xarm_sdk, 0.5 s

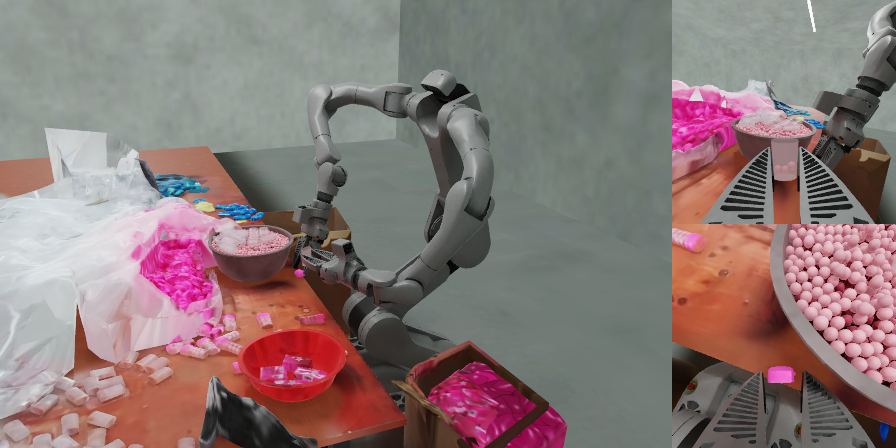R 441 -114 30, 39 13 -91, 34 -94 1, 50. L 470 68 151, 32 -95 -5, -94 -33 11, 33. Camera 983 1678 869, -33 -88 -34, -94 35 0
right.set_servo_cartesian([440.5, -113.6, 29.8, 179.6, -24.4, 20.1])
right.set_gripper_position(352)
left.set_servo_cartesian([469.8, 68.3, 150.8, 113.3, -83.2, -4.4])
left.set_gripper_position(232)

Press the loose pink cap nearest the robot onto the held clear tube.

right.set_servo_cartesian([447.0, -108.5, 20.1, 179.7, -24.7, 20.2])
right.set_gripper_position(357)
left.set_servo_cartesian([469.5, 68.2, 150.8, 113.1, -83.1, -4.2])
left.set_gripper_position(158)
